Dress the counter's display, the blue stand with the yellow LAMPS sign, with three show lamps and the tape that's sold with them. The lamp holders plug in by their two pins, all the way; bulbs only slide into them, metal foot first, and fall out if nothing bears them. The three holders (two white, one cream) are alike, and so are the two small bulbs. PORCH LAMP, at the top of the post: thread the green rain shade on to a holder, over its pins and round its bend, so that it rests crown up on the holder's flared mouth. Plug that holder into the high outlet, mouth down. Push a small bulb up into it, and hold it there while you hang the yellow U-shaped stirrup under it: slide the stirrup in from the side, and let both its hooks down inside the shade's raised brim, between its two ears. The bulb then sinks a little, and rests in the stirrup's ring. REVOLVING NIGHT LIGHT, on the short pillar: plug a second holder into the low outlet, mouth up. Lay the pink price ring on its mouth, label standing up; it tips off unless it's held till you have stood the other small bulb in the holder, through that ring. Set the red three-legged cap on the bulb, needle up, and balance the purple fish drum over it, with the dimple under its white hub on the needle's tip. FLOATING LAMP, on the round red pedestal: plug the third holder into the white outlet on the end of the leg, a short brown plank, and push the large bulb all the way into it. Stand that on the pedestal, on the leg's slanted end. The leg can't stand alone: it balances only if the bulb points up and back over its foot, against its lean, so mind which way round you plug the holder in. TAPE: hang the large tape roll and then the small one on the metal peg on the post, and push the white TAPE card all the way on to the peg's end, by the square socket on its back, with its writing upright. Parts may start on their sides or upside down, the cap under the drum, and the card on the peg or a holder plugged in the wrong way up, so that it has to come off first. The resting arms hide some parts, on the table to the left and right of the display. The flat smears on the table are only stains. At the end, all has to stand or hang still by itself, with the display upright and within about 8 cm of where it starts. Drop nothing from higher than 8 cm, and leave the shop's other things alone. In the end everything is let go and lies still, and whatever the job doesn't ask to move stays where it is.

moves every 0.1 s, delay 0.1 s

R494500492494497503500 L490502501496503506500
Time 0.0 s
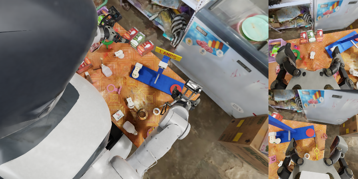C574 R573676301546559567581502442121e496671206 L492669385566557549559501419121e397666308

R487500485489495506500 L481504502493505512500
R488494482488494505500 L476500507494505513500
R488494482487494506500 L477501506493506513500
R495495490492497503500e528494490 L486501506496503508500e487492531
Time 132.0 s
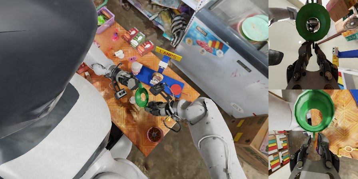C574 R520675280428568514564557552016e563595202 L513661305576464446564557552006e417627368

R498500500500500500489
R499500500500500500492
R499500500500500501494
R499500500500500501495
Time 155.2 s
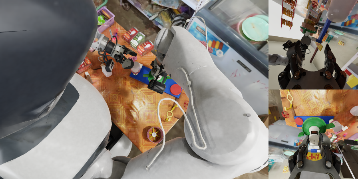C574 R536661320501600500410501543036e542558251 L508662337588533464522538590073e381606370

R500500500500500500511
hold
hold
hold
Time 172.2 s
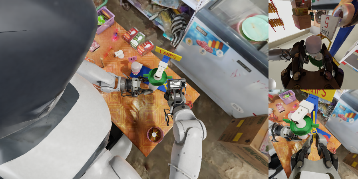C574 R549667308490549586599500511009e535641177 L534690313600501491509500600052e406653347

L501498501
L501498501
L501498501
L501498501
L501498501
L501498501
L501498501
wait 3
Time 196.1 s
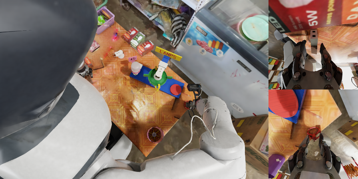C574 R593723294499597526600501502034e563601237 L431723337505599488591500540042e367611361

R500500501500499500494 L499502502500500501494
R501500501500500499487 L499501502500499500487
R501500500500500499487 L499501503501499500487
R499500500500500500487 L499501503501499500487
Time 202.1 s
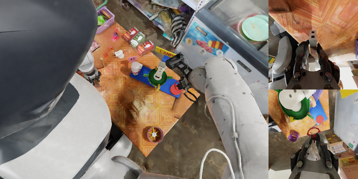C574 R557655308494597522584493553013e549556225 L450714327504599487591502541021e380622365

R473477515501494497500 L535501487
R472481517501494497500 L535501487
R470482518501494497500 L535501487
R483489511501496498500 L522500494
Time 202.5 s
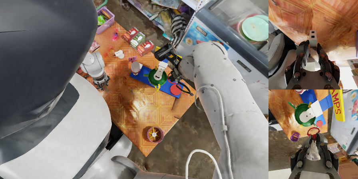C574 R547647314495597524580489559013e545551229 L463714320504599487591501540021e392631365

R482494512501497498500 L522500494
R476497518501498497500 L528501492
R468497523502497497500 L535500487e538509499
R479499513 L522500494e526501501
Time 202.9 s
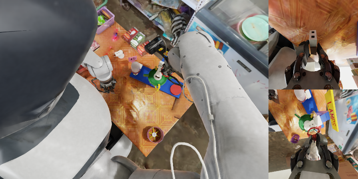C574 R539645321499596526578484561013e541549234 L474714315505599486591501541021e402635364

R479501513501498499500 L516502496
R475502518501499498500 L517505495
R469502523501498498500 L522504492
R481501514 L513503497
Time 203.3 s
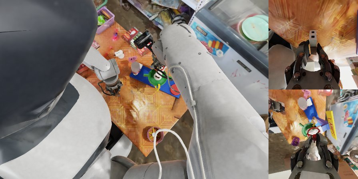C574 R529645328500596528576482562013e537548241 L481715312505599487592501540021e411637363

R483509511 L507504499e512495503
R479517515499500502500 L505507501e511494503
R472522517498499504500 L506508501
R476525515497499505500 L504509502
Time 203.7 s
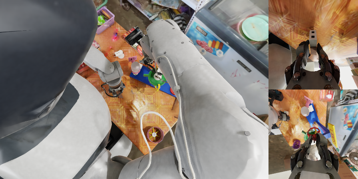C574 R522650334498596527576484563013e535551249 L483717311505599487591501540021e416637363

R478529513497500506500 L502510502
R480529511497500507500 L500510502
R486520506497500505500 L500507502
R489515505498500504500 L500506502e504497502
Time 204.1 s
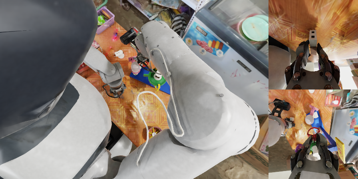C574 R515660338491597523577492564013e535557258 L483720311505599487591501541021e417637362

R489514506498500503500 L500506502e504496502
R489515505498500504500 L501505503
R491512504498500503500 L501504503
R493510504 L501503503
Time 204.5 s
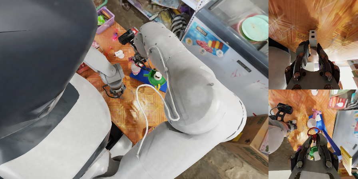C574 R511665341487597521577497564013e535561262 L483722311505599487592501540021e418637362

R494508503499500502500 L501503503
R495507502 L501503502
R495506502499500502500 L500503502
R495506502 L500503502
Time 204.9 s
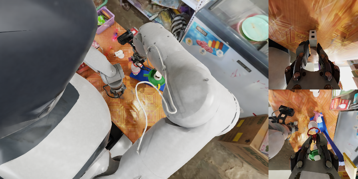C574 R509668342484597520577499564013e535564265 L484723311505599487591501540021e418637362

R496506502499500502500 L500503502
R497504501 L500503502
R499502500 L500502502
L500502502
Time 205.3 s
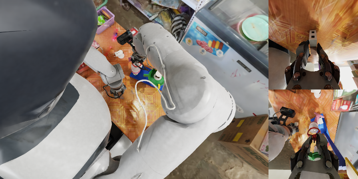C574 R509669342483597519577501564013e534565266 L483723311505599487591501540021e418637362

L501501502
L500501502
L500501502
L500501503
L500501502
L500501502
L500501502
L500501502
L500501502
L500501502
L500501502
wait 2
L500500501499500500516
L500500501499500500516
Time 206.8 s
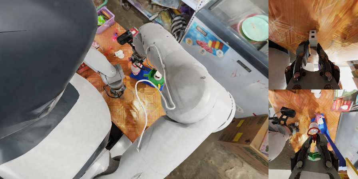C574 R508669342483597519577501564013e534565266 L484723311505599487591501541024e418637362

L500500501500500500512
hold
hold
hold
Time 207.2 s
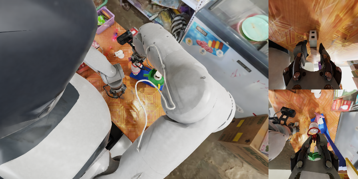C574 R508669342483597519577501564013e534566266 L483724311505599487591501541036e417637362

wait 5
R499503500
R498506501
R498507501
R499506501
R499506502
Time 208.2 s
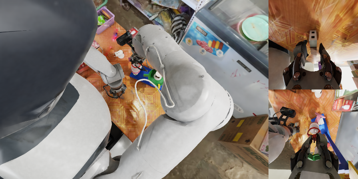C574 R508672342483597519577501564013e534567267 L483724311505599487591501541036e417637362

R499506502
R498506502
R499507502
R499506502
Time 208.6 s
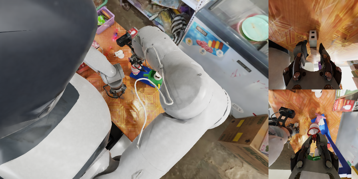C574 R507674343483597519577501564013e534568268 L483724311505599487591501541036e417637362

R499506501
R499506502
R499506501
R499506501
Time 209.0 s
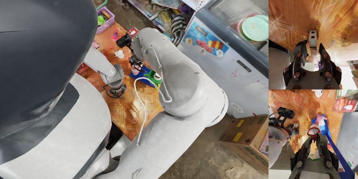C574 R507677343483597519577501564013e534570269 L483724311505599487591501541036e417637362

R500507501
R500506501
R500506501
R500506501
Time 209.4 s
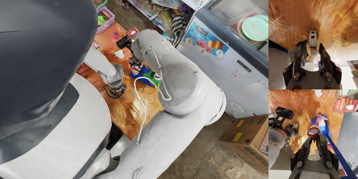C574 R507679343483597519577501564013e534571270 L483724311505599487591501541036e417637362

R500505501
R500505501
R500507501
R500500500
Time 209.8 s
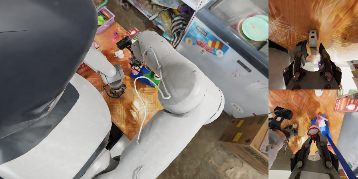C574 R507680343483597520577501564013e534572270 L483724311505599487591501541036e417637362

R500500500
hold
hold
R500501500500500500516
R500501500500500500516
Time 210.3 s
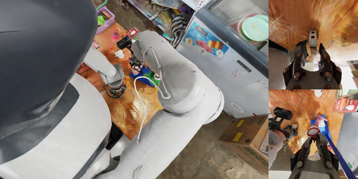C574 R507681343483597520577501564016e534572270 L483724311505599487591501541036e417637362

R500500500500500500511
hold
hold
hold
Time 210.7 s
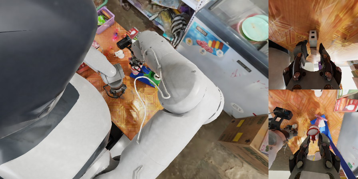C574 R507681344483597520577501564027e534572270 L483724311505599487591501541036e417636362

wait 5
L499488502
L499475504
L502469502499500499540
L503471499499500499540
L512481487496499497540
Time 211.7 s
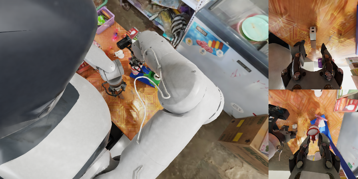C574 R507681344483597520577501564027e534572270 L483713312505599486591502541068e417634364

L521490476494497495540
L520495474493497496537e514503495
L519497475493498497522e514504494
L521498474493498496508
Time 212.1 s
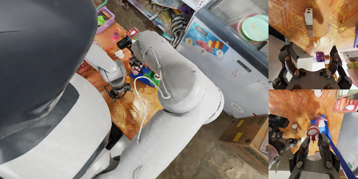C574 R507681344483597520577501564027e534572270 L491710303511597478590500544116e421635363

L522498471493497496500
L523498472493496496500
L524497471492497495500
L522498472492497496500
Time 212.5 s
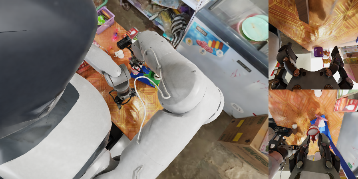C574 R507681344483597520577501564027e534572270 L501709291519593468588499548117e426639358

L522498472493497496500
L524498471493497495500
L523497471492497496500
L522498472492496496500e507515481
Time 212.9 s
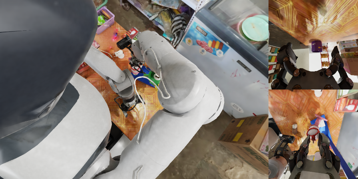C574 R507681343483597520577501564027e534572270 L510707280525588460586499551117e431643353

L523498472492496495500e507516479
L521498471492497496500
R501492498 L522497472493497496500
R503484496 L524497472493497496500
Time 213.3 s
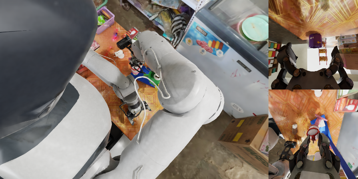C574 R507679343482597519577501564027e534571269 L520706267534581451583498556117e434648345

R505480498 L521498473493497496500
R504486500 L513499483495497498500e503509485
R503489499 L510500486496498499500
R503489498 L511500487496498498500
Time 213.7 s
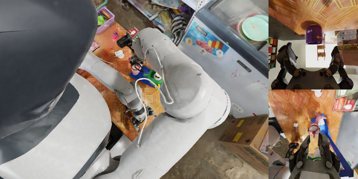C574 R508675342483597519577501564027e535568267 L526705261538576448581499558117e437650340

R503489499 L510499486496499498500
R503491500 L508500489497499499500
R502492499 L507499491498499499500
R502493500 L506500493498499499500
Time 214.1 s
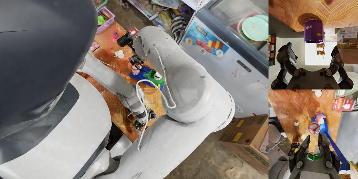C574 R508671341483597519577501564027e535566266 L529705256540573445581500559117e439652337

R502494500 L506500494
R502495500 L505500494498499499500
R501495500 L505499493
R501495500 L505500494498499499500
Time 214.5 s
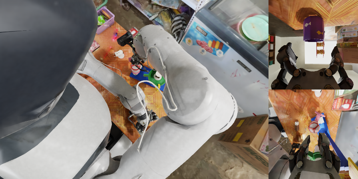C574 R509670341483597519577501564027e535565265 L531705254542571444580500560117e439652335

R501496500 L503500496
R502497500
R501498500
hold
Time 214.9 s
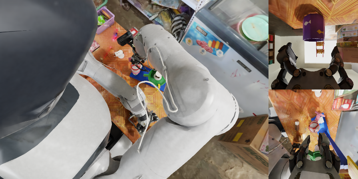C574 R509669341483597519577501564027e535564265 L532705253542570443580500560117e440652334

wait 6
L505509494
L509516490
L505514490501501501500
L504511491
L505510491
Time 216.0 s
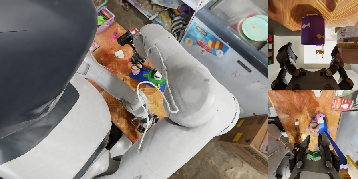C574 R509669341483597519577501564027e535564264 L535709250543571444580500560117e443653330

L504510492
L502507495
L501505496
L502505495
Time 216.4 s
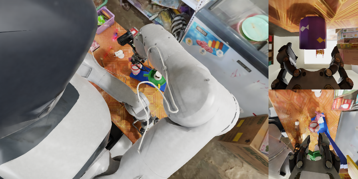C574 R509669341483597519577501564027e535564264 L537713247542571444580500560117e445653327

L502506494
L502506495
L501506496
L501504496
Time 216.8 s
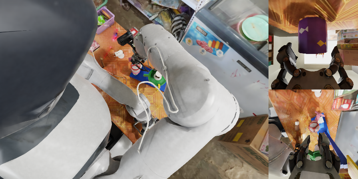C574 R509669341483597519577501564027e535564264 L538715246542571444580500560117e446653325

L500502497500501500495
L499500498500501500495
L499500500500501500490
L499500500500500500490
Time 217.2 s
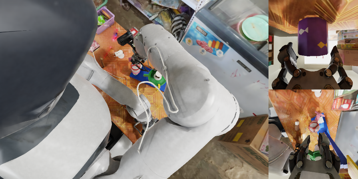C574 R509669341483597519577501564027e535564264 L538715245542571443580500560110e446653324

L499501500500500500490
L499500500500500500490
L499500500500501500490
L499501500500501500490
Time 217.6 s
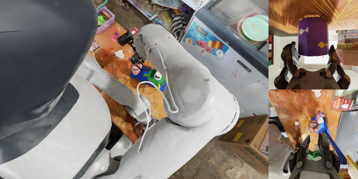C574 R509669341483597519577501564027e535564264 L538715245542571443580500560097e446653324

L499500500501500500490
L499501501501500500495
L499501500501500500495
L499500500500501500495
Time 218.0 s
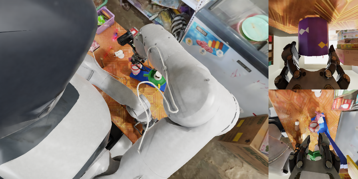C574 R509669341483597519577501564027e535564264 L538715245543571443580500560097e446653324

L498500500500501500505
hold
hold
hold
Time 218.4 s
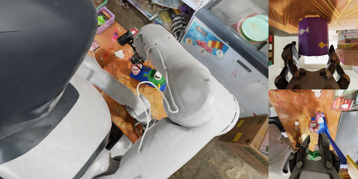C574 R509669341483597519577501564027e535564264 L538715245542571443580500560097e446652325

L499486500
L499472500
L497472501494502499500
L493483503490505498500
L487498508488506499500
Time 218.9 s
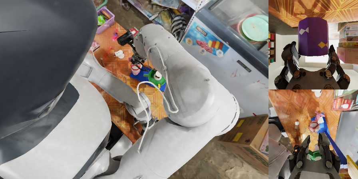C574 R509669341483597519577501564027e535564264 L536707245540567437583503556097e444652329

L484502507485507498500
L483504515491505497500
L483504522498502496500
L482495521503502493500e474504517
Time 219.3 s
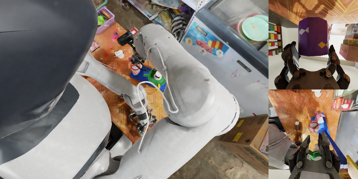C574 R509669341483597519577501564027e535564264 L529707251538556426587506549097e437653335

L481492521506501492500e471503518
L482490524508499492500
L482490526509499491500
L481489526511499491500
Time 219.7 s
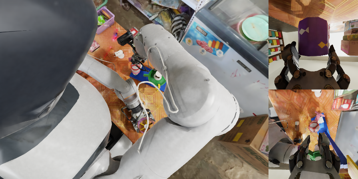C574 R509669341483597519577501564027e535564264 L522704261545559433587490549097e426653343

L481489526512498491500
L481487526513498490500
L481488528513498491500
L481487528513498491500e468493512
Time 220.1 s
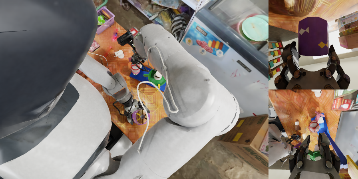C574 R509669341483597519577501564027e535564264 L515700273555564446582469548097e414649351

L481487529515497490500e467493510
L481486528514496490500
L481486527514497490500
L487493515509498495500
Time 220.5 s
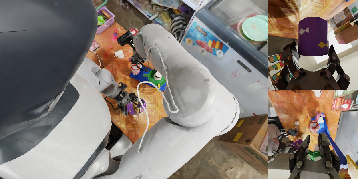C574 R509669341483597519577501564027e535564264 L508695286567564463573447542097e403645356

L487493515509498495500
L485488524513497491500
L487493517509498494500
L487493515509498495500
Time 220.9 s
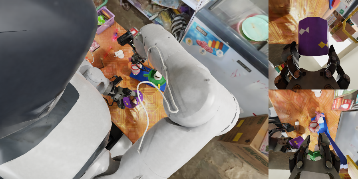C574 R509669341483597519577501564027e535564264 L503692294575562476566434535097e393640359

L485488523513497492500
L482488528515497491500e470487500
L481489527516497491500e470487498
L482489527516496491500
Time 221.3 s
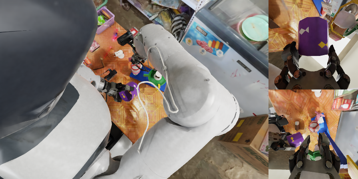C574 R509669341483597519577501564027e535564264 L497686306584554494554418521097e384635359

L483489525515497491500
L484490524516497491500
L484490524516497491500
L485491522516498492500
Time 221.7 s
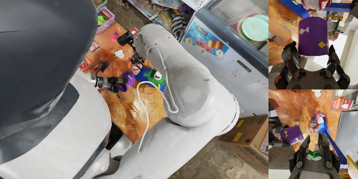C574 R509669341483597519577501564027e535564264 L492682315590542507542409505097e377630359

L486491522516498493500
L487492522516497493500
L487494522517497493500
L488495520517498493500
